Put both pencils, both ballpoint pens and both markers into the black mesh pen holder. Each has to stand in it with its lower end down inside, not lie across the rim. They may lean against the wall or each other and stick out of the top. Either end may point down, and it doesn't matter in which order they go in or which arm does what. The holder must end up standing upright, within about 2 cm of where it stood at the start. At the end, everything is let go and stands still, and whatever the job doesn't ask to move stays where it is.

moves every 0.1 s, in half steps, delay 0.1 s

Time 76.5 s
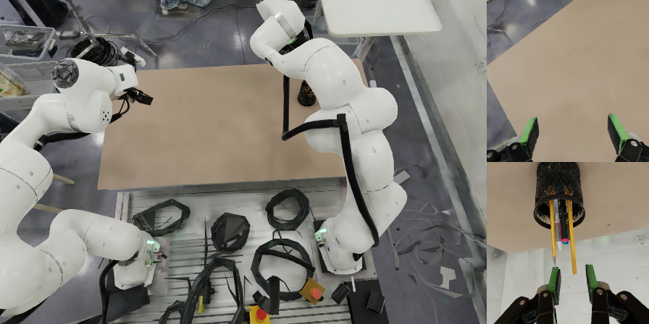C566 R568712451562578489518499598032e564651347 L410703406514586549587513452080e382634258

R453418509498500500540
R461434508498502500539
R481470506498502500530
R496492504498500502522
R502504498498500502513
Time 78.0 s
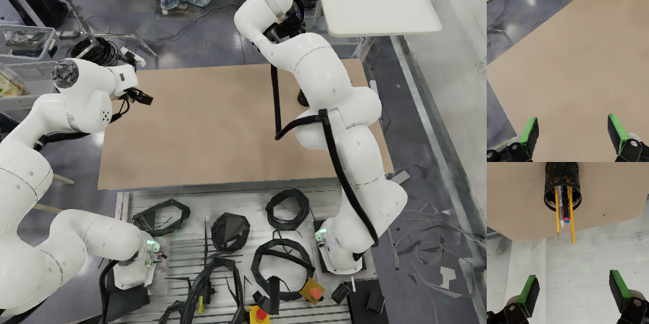C566 R560699453562578488519500598079e560658352 L410703406514586549587513452080e382634258

hold
hold
hold
hold
hold
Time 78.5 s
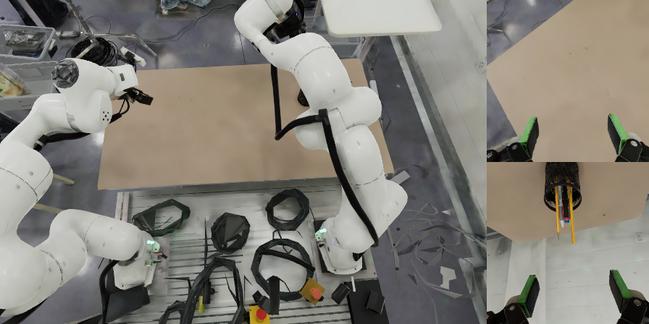C566 R560699453562578488519500598079e560657352 L410703406514586549587513452080e382634258

hold
hold
hold
hold
hold
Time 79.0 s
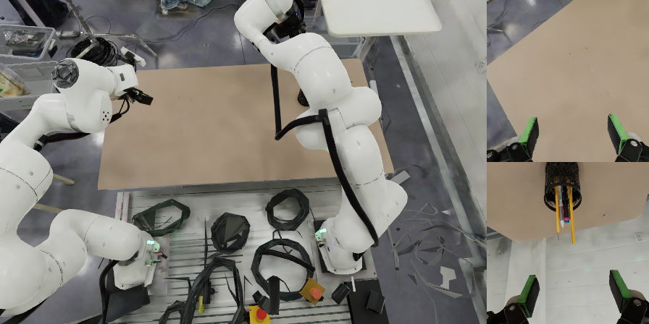C566 R560699453562578488519500598079e560657352 L410703406514586549587513452080e382634258

done
